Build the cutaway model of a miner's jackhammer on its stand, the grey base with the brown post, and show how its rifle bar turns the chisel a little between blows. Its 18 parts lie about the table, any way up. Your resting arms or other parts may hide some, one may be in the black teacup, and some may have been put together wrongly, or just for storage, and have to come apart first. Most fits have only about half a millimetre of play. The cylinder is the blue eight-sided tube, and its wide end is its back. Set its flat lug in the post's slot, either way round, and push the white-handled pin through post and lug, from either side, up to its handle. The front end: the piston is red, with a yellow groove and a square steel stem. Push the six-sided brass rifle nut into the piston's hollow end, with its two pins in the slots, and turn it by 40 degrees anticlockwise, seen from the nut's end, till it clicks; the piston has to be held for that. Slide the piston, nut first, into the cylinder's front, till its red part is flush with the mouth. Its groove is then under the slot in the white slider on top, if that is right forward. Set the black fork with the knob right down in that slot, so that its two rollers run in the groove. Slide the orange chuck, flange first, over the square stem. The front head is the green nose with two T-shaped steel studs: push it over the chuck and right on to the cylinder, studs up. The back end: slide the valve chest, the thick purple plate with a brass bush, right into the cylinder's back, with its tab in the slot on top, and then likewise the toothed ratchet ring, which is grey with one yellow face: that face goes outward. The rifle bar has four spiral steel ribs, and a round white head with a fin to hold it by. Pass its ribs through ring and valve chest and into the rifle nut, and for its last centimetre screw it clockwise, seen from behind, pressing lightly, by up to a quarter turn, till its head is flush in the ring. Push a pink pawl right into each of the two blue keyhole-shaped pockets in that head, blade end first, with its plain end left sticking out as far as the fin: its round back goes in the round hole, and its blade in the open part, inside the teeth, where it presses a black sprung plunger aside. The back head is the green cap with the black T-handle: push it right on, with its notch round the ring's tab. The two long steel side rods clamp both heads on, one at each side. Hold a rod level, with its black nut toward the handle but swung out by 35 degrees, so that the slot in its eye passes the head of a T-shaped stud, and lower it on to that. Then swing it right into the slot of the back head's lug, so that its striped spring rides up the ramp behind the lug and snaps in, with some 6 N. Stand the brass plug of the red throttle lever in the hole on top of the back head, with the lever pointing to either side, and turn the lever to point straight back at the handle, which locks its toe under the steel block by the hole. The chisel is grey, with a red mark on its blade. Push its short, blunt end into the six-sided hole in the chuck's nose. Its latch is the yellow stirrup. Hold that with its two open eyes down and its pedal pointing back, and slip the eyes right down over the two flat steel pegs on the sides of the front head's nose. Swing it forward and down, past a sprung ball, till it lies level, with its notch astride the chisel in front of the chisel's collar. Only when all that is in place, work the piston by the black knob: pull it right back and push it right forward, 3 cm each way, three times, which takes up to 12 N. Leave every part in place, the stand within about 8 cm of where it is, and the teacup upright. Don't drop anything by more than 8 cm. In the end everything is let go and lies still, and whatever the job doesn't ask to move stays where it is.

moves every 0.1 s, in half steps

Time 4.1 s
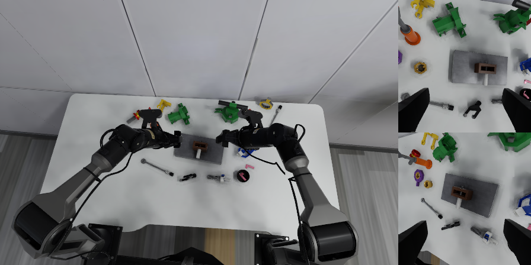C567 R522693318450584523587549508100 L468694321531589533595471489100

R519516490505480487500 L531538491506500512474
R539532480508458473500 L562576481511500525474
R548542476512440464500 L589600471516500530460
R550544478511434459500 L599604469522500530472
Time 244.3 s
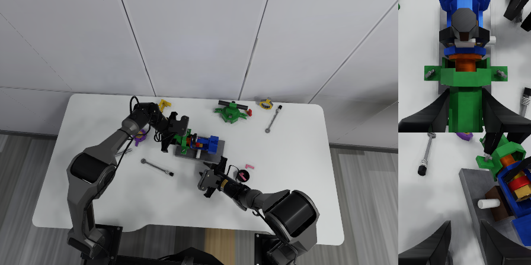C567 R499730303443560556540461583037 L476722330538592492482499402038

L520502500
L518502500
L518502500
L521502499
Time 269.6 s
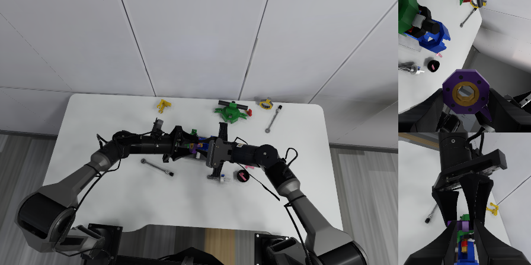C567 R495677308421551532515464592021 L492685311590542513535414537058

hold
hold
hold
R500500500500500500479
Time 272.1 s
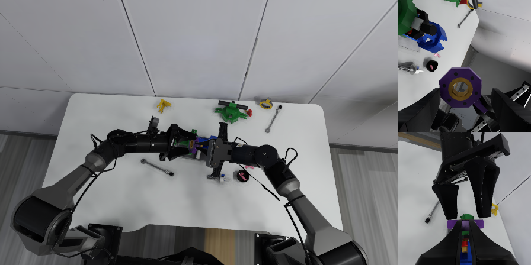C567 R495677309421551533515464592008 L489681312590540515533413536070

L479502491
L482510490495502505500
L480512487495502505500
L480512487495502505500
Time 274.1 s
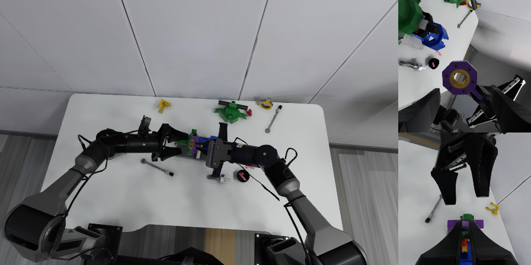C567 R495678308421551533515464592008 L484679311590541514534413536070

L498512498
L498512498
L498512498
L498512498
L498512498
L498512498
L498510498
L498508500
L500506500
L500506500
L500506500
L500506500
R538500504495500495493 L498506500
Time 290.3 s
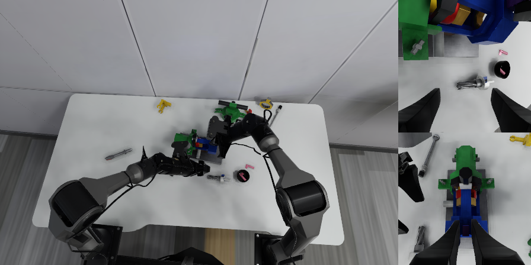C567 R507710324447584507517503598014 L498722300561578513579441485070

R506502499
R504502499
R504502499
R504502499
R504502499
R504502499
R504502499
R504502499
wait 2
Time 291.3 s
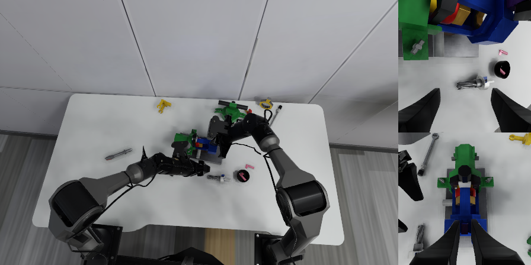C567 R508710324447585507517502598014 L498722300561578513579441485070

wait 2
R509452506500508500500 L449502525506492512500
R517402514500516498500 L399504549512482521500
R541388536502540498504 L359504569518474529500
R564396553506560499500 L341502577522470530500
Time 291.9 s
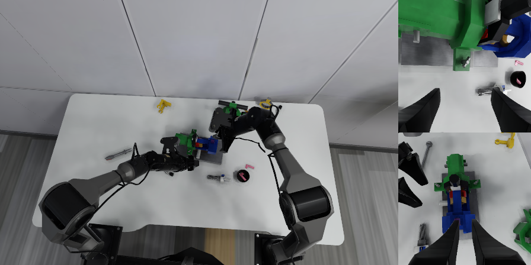C567 R512699328450585514528501596017 L483723308551583523586450489070

R579428561506572499507 L340498575524472528500
R586450566506576499506 L340496573526472528500
R587464569508578500507 L338492566529472527500
R587468571510578500505 L336488562529472527500
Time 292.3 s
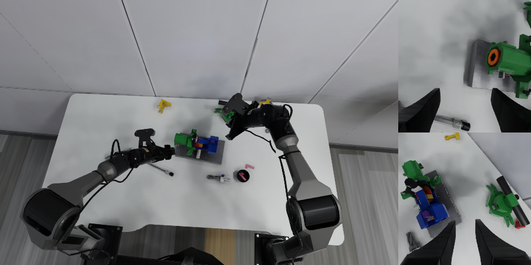C567 R525693338463586534565498576026 L458723320533585541594465497070

R587478569512578501507 L334482553529474525500
R589484569514578503505 L334480545529476525500
R591494568516578504507 L332476534529478525500
R592506566516578504505 L332474526529478525500
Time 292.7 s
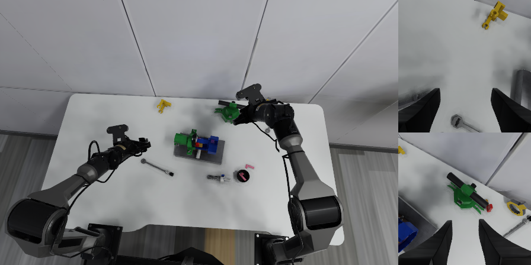C567 R539692349482584552591494542035 L431720327514581557597477508070

R590524565514578503507 L333470514531480527500
R588540565511576505505 L333468503531482527500
R582550562513572505500 L335466485531486527500
R579552561517568506500 L341466470529486525500
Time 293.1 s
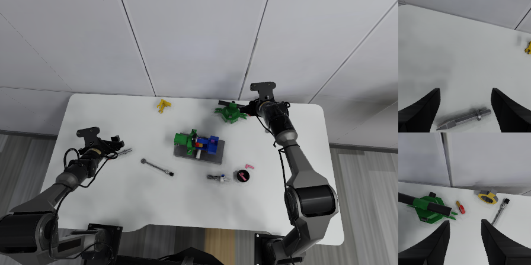C567 R554700358506581558600492501040 L402716328495571570598491517070

R570550563521562505500 L352468446528490523500
R564552562523558505500 L362468430526494522500
R554554559525552508500 L388472422523498515500
R548556558527548508500 L416476418520504511500
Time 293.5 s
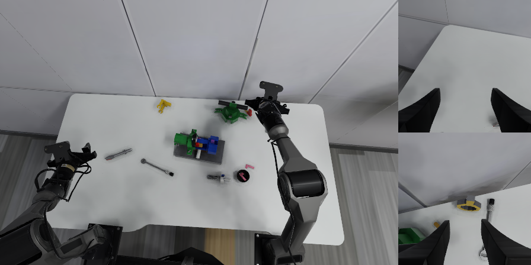C567 R564711367525575561594495467040 L377712317482560578598500522070

R530534542519532506500 L459484446513506505500
R513510523514516503500 L492490474508508502500
R503492513508504502500 L508494492504506499500
R498488510506500501500 L507496495
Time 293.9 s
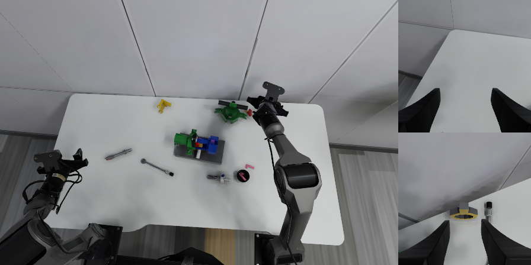C567 R568715370531572562590498457040 L373710312484556581598501519070

R496490507 L507498495
R497490505 L507498495
R497492505 L507498495
R497492505 L507498495
R497492505 L507498495
R497490505 L507498495
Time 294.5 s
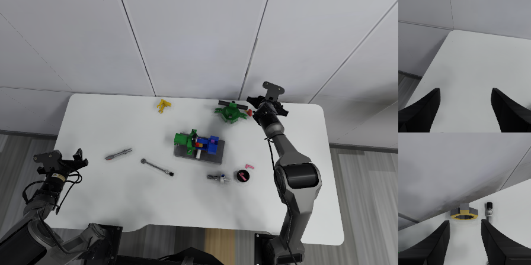C567 R567715370531572562590498457040 L374710312484556581598501519070

R497490505 L505500495
R499492506 L503500497
R499492506
R497492505
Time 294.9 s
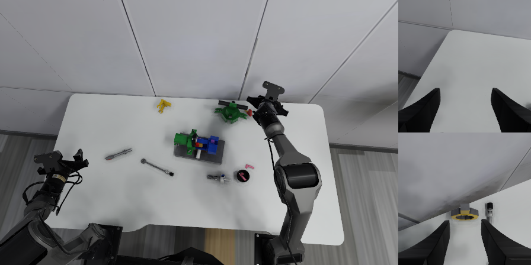C567 R567715371531572562590498457040 L374710312484556581598500519070

R499492504
R499492504
R499492504
R499494504
R499494504
R499492504
R499492504
R499494504
R499494504
R499494504
R499492504
R499494504
R499494504
R505508515502500500489
R512522527502500500489
R511520523502500502494
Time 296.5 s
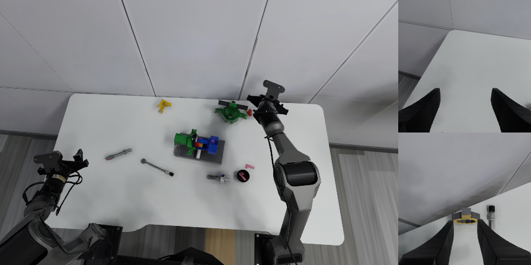C567 R568716373530571563590499457030 L374710312484556581598500519070

R512524521
R510522521
R507522522
R504518517
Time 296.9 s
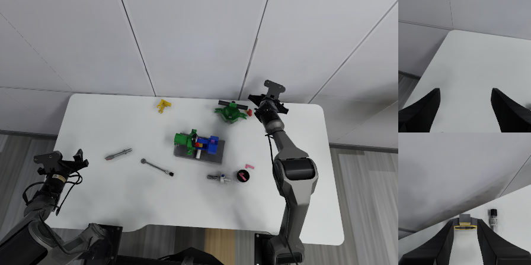C567 R570720376530572563590500457030 L374710312484556581598500519070

R503514513
R503510513
R503510513
R503512513
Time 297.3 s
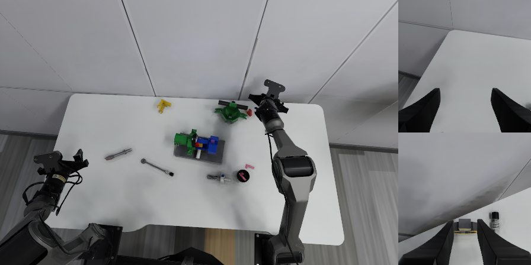C567 R571722378530571563590499457030 L374710312484556581598500519070

R503512513
R501512513
R500508510
R499504506
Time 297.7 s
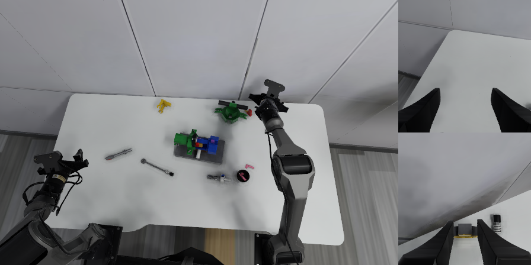C567 R572724380530571563590499457030 L374710312484556581598500519070

R497502503
hold
R498502502502500502470
R498502502502500502470
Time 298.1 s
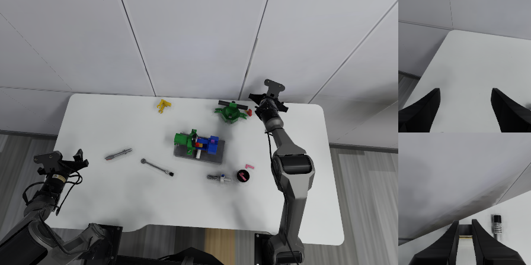C567 R572724380530571563590499457016 L374710312484556581598500519070

R498502500502502502485
R498502500500500502485
R498502500500500502485
hold
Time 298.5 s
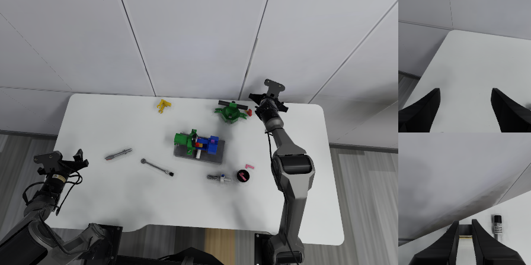C567 R572724380530571563590500457016 L374710312484556581598500519070

hold
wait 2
R495468495500498502490 L557508501498510489500
R494434490498494502490 L614514503497518479500
R482408471493480503490 L658518509493528468500
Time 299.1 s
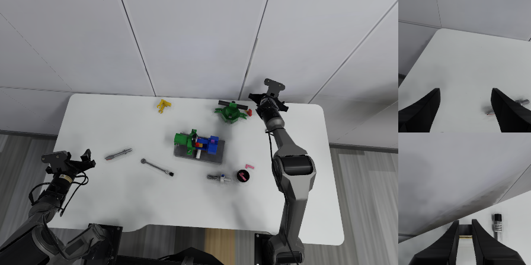C567 R570721379527573562592500460016 L386710313494557582599493512070

R472386459492468500490 L666520511490532463500
R463384447494458501490 L663516512488532460500
R454396438492452500490 L665514513486534460500
R449414433494448499490 L666512509484534460500
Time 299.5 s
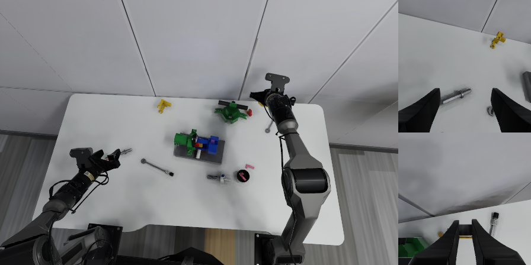C567 R565703371511576564598500482016 L414712314524559577595471493070

R444422430494444499490 L666510511483536459500
R441434427496440499490 L668506509483536459500
R437442424496436499490 L671502506481536459500
R430456421498432500490 L671504495478536460500
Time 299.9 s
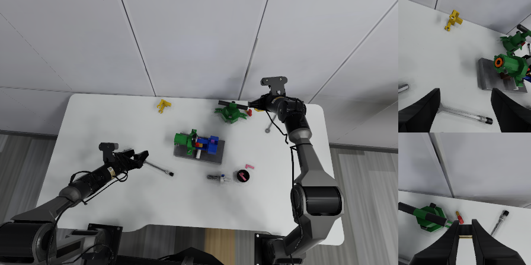C567 R556693360489578562599501516016 L442714314552558562583449477070

R424468417500428500490 L671504489476534462500
R418484418500426502490 L671508479473536463500
R418496420502424502490 L668510472473536465500
R417512422503424505490 L666514464473536467500
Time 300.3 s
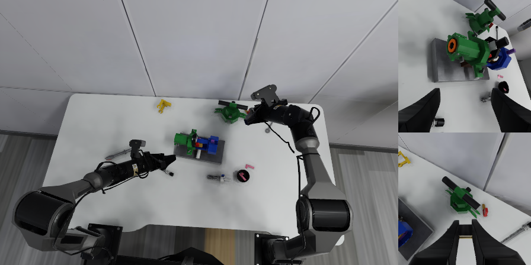C567 R543691348464578552584502555016 L470716310574553541565430472070

R417522422505424505490 L664518453470536469500
R415534421506424508490 L663524449471538467500
R416544420508422510490 L662526446469538464500
R414558417510422512490 L608518465481526477500
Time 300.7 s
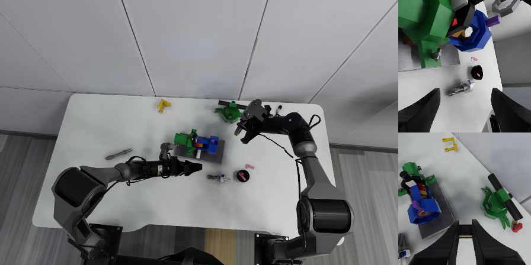C567 R532697336443574536554501584016 L496720301589543515546415474070

R413572415509424514490 L555508482490514488500
R413570421507434514490 L520502494499506496500
R413560431507446514490 L508502500
R439532453504466511490 L506504501
